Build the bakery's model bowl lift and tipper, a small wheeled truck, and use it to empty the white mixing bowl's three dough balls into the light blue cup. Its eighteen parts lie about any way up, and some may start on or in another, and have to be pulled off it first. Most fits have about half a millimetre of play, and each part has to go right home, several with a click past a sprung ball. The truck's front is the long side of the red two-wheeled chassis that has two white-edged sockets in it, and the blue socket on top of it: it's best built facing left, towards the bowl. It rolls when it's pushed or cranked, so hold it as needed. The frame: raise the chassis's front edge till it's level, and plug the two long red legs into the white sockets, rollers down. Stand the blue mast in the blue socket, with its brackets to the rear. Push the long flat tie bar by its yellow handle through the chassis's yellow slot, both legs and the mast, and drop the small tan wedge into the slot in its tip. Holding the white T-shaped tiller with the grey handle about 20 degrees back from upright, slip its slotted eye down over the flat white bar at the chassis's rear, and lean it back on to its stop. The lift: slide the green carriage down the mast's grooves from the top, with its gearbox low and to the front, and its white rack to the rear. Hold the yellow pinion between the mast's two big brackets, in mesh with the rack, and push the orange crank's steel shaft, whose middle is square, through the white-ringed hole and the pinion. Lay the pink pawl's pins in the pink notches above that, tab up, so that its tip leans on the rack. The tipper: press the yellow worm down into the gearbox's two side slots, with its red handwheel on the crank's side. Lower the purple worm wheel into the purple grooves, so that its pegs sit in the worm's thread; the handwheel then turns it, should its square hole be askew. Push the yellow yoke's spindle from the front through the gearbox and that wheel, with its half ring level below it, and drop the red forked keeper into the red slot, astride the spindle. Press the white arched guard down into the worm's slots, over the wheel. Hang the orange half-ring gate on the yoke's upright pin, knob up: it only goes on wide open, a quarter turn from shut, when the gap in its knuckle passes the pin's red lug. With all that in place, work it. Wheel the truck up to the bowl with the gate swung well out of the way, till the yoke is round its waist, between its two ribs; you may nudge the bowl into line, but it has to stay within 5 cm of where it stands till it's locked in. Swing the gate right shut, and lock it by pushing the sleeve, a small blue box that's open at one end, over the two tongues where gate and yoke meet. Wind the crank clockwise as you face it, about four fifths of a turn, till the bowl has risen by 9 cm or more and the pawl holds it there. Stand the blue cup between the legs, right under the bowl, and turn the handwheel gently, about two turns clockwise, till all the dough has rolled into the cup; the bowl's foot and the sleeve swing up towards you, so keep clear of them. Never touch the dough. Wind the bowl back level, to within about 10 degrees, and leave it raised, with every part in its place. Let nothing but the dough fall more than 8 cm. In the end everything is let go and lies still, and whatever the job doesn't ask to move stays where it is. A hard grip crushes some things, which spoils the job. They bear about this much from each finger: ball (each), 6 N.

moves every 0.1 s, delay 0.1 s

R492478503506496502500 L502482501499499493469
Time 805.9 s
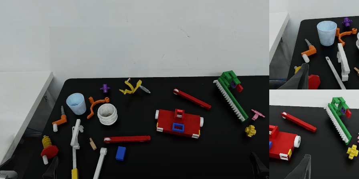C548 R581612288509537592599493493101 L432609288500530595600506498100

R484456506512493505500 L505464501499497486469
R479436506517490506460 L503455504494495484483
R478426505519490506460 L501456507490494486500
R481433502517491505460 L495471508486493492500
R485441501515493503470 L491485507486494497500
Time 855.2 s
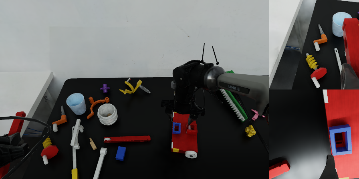C548 R535637331504600494592494461055 L426589294489558581599498515018

R508492500501525506500
R507494500501525506500
R507496501501525506500
R506497503502525506500
R506498504502525506500
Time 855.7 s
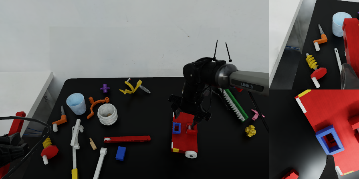C548 R539635330498600492575496434055 L426589294489558581599498515018

R506498504502525506500
R506498504502524506500
R507498504502525506500
R507498504502525506500
R507499504502525505500
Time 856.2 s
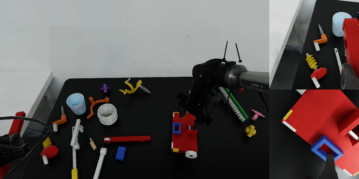C548 R542636330491599494550499413055 L426589294489558581599498515018

R507499504502525505500
R507499504502525505500
R507498504502525506500
R507498504502525506500
R504497504502518504500
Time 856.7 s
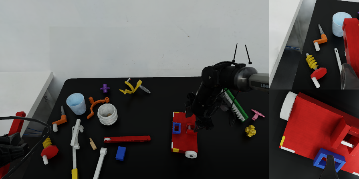C548 R546638329486599497519499402055 L426589294489558581599498515018

R504496504502518504500
R505496504502519504500
R505496504502516504500
R505495504502517504500
R506495504501520505500
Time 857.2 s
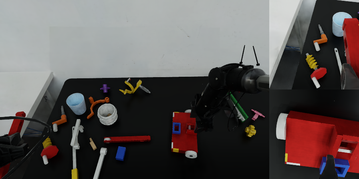C548 R549638329483599499496499400055 L426589294489558581599498515018

R504495504502516504500
R502495505502510503500
R500495505503504502500
R500495505503503502500
R500495505503502502500
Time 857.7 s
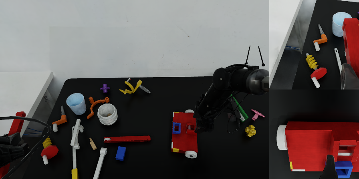C548 R550638329482598501483498401055 L426589294489558581599498515018

R500496505502502502500
R500497505
R500498503
R500498503
R499498502
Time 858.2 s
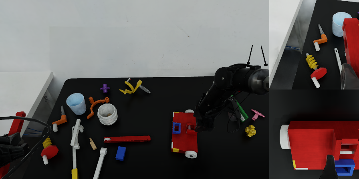C548 R550637330480598503481499402055 L426589294489558581599498515018

R499498502
R499499502
hold
hold
hold
hold
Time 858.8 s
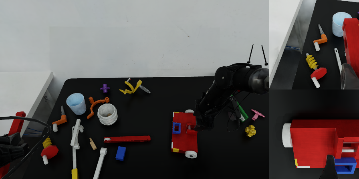C548 R550637330480598504481500402055 L426589294489558581599498515018

hold
R498511500
R496520500500501500500
R496526500
R496526497
R496523496
R496520496
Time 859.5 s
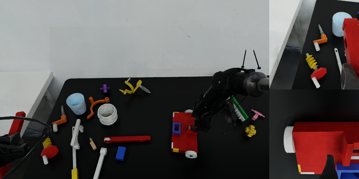C548 R549642332480598506479501402055 L426589294489558581599498515018

R497518495
R498517495
R498516494
R498513494
R498513494
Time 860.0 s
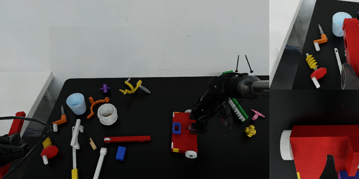C548 R549647333479598506478502402055 L426589294489558581599498515018

R498513494
R499512494
R499510493
R499508493
R500507493
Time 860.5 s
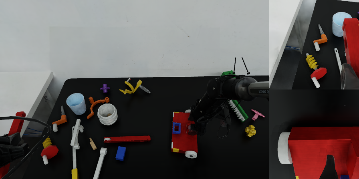C548 R548649333479598506478502402055 L426589294489558581599498515018

R500507494
R500507494
R500505495
R500503496
R500501498
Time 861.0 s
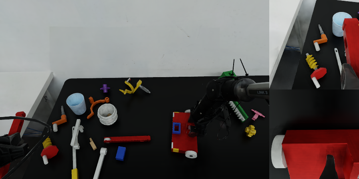C548 R548650331480598504479500402055 L426589294489558581599498515018

hold
hold
hold
R500500500501500499460
R500500500501500499460
R500500500501500500460
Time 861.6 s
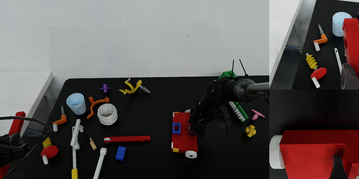C548 R548650331480598504480500402039 L426589294489558581599498515018

R500500501500500500465
R500500501500500500465
R501500501500500500465
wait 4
R500498501502500505490
R500496501503500510490
R500497501503500509490
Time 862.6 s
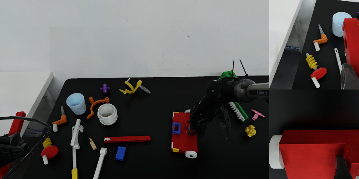C548 R548650331478597505480500402036 L426589294489558581599498515018

R499497501502500506490
R499497501
R499497501
R499497501
R499497501
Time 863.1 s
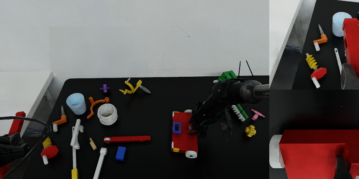C548 R548650331472596506481501402036 L426589294489558581599498515018

R499497501
R499497501
R499497501
R500497501
R500497501
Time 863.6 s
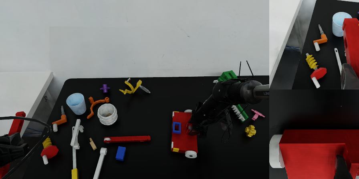C548 R548650331472596506481501402036 L426589294489558581599498515018

R500498501
R500498501
R500498502
R500498502
R500498501
R500498502
R500498502
R500498501 L508493510497507502490
R500498501 L516485520494514503490
R500498501 L522480528492520505490
R500498501 L526480530492523505490
L527484530492524505490
L528488530491524505490
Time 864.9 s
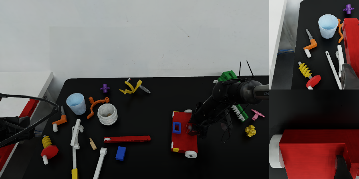C548 R548650331472596506480501402036 L432584303501564576600504495018

L530491530492524504490
L531493530492524504490
L532497530493524503490
L533498530493525503490
L534501529494525502490
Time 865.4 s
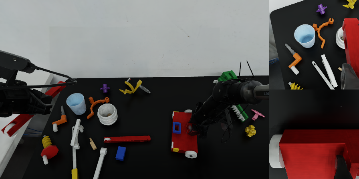C548 R548650331472596506480501402036 L442581317520573565593508463018

L534502529495525501490
L526502517496518500490
L526503516496518500490
L530505518496520500490
L526504514497517499490
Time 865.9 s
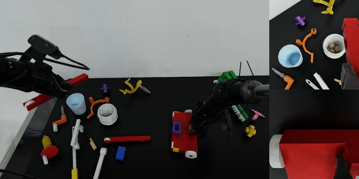C548 R548650331472596506480501402036 L452583328534577554579507439018

L528507515497518499490
L530509516497519498490
L527507512497517498490
L530509512498518498490
L533511513498520497490
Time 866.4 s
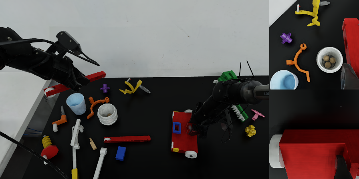C548 R548650331472596506480501402036 L460588337545579543564506423018

L530509511498518497490
L531513510498519497490
L533515510498519496490
L532513508498519496490
L533516507498519495490
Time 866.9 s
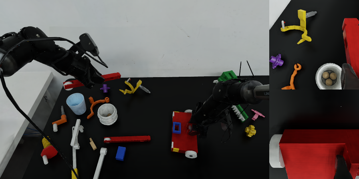C548 R548650331472596506480501402036 L470596346554578531546504411018

L535517506498519495490
L534517505499519495490
L535519503499519494490
L535521501499519493490
L536522501498519493490
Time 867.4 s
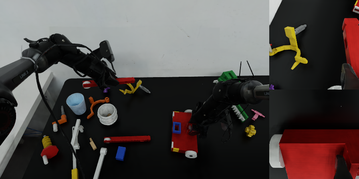C548 R548650331472596506480501402036 L480607353562576520527503404018

L528512496498514494490
L528512494498513494490
L529514494499514494490
L533519496499516493490
L527513493498513494490
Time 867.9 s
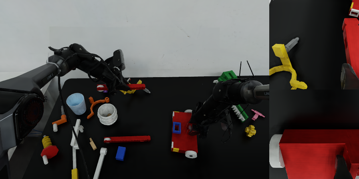C548 R548650331472596506480501402036 L489619356568573510512502401018

L527514490498513493490
L528515489498513493490
L531519490498514492490
L526512488498512493490
L525513486497512493490
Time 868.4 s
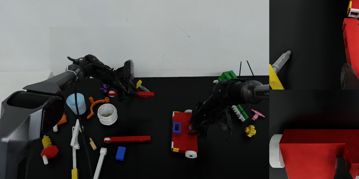C548 R548650331472596506480501402036 L497632357572570501500502400018

L526515486497512493490
L529519486498512493490
L524511485497510494490
L523511484497509494490
L521508485497508494490
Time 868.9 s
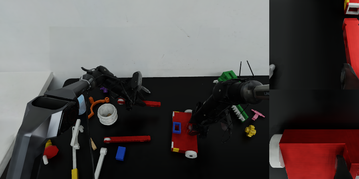C548 R548650331472596506480501402036 L504645356574567493490501400018

L521507486498508493490
L519506486498508494490
L518503487498507494490
L515497489498506495490
L515493490498505495490
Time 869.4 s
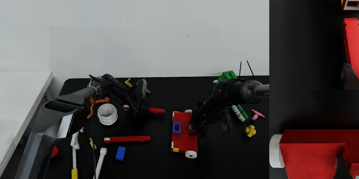C548 R548650331472596506480501402036 L509654354575565489485500401018

L514491490498504496490
L515490490498504496490
L515490490498504496490
L515490490498504496490
L514490490498503496490
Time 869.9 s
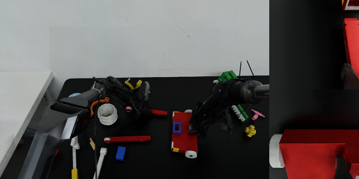C548 R548650331472596506480501402036 L511656353575565488484500401018

L512489491498503496490
L510489491498503496490
L508488491497503496490
L507489491497503496490
L507489490497503496490
L507489490497503496490
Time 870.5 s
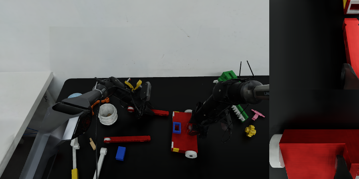C548 R548650331472596506480501402036 L513656353576564488484501401018

L506490490498503497490
L504492491498503498490
L502493494499503499490
L501493497
L500494500
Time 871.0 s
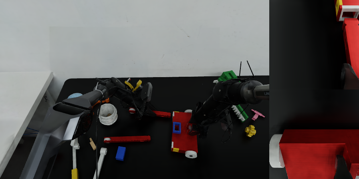C548 R548650331472596506480501402036 L514655350577562485482498402018

L500495502
L500497502
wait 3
L502503500
L503505499499500500490
L505506499
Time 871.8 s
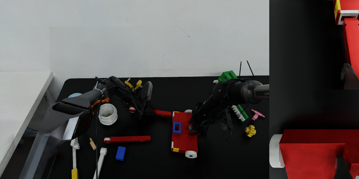C548 R548650331472596506480501402036 L515654351577562485481499402018

L504506499
L502508498
L501508498
L500508498
L500507498
L500507499
L500507499
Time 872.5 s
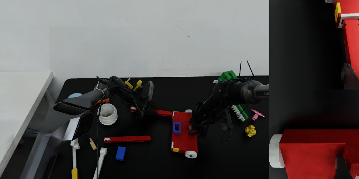C548 R548650331472596506480501402036 L516654351577561484481500402018

L500505499
hold
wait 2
L502499501
L503500500
L504500500
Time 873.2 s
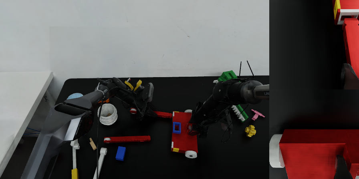C548 R548650331472596506480501402036 L516655350577562484481498402018

L504500501
L503500501
L504500502
R499500500 L506500500
R498500500 L509500499
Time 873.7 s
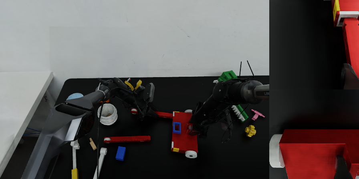C548 R548650331472596506480501402036 L517655350577561483481498402018

R498500500 L511499498
R497500500 L512499497
R496500500501498500490 L514499496
R495499500 L516498495
R495499500 L518498495
